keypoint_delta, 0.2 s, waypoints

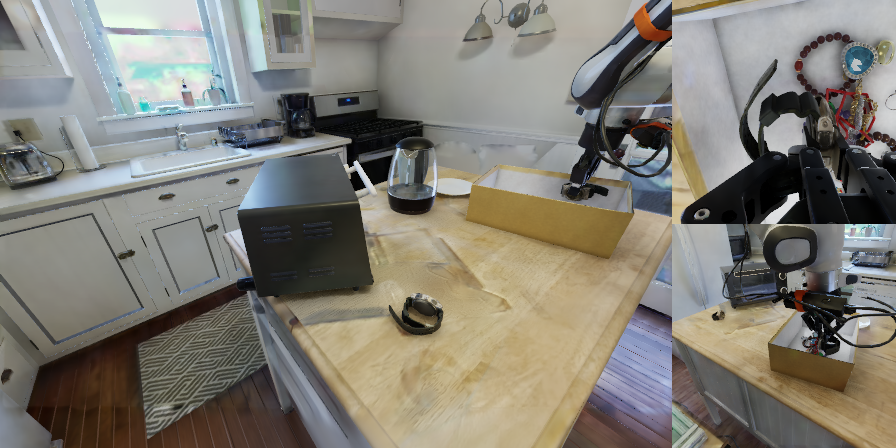R 612 282 662, 1 99 12, -81 8 -59, 13. Camera 382, -3 47 88, 100 6 0

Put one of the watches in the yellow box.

R503516510491500495512499510
